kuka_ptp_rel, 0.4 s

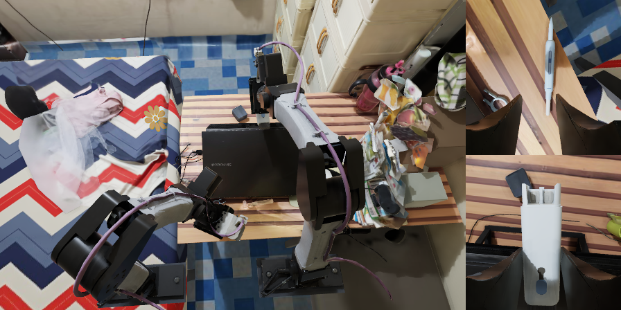R joints 9 114 85 -24 2 4, 483 -141 199, 60 5 -80, 7 -100 -1, 38. L joints -38 98 33 -18 32 77, 153 14 68, -23 -49 -84, -89 46 -2, 36. Camera 27 -23 921, 38 -3 -93, -5 -100 0

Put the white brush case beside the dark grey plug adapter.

R: PTP_REL {A1 -1.01, A2 9.74, A3 11.38, A4 -1.81, A5 0.53, A6 0.66}
R: GRIP(0.0)
L: PTP_REL {A1 -0.08, A2 0.37, A3 -0.13, A4 0.47, A5 -0.03, A6 -0.25}
L: GRIP(35.7)
